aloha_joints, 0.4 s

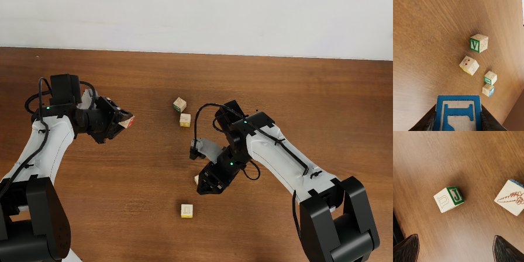R joints 28 111 83 -62 -34 -27, 272 6 109, -28 48 -83, 74 -44 -50, 60. L joints 10 105 74 -35 37 -46, 426 226 138, 43 -53 -73, 58 -45 68, 30. Camera 37 26 906, 43 1 -90, 5 -100 1
[0.177, 1.834, 1.295, -0.613, 0.641, -0.798, 0.30, 0.485, 1.936, 1.444, -1.075, -0.586, -0.474, 0.60]

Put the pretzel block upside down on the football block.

[0.114, 1.711, 1.128, -0.474, 0.751, -0.538, 0.18, 0.364, 1.867, 1.398, -1.080, -0.834, -0.377, 0.60]
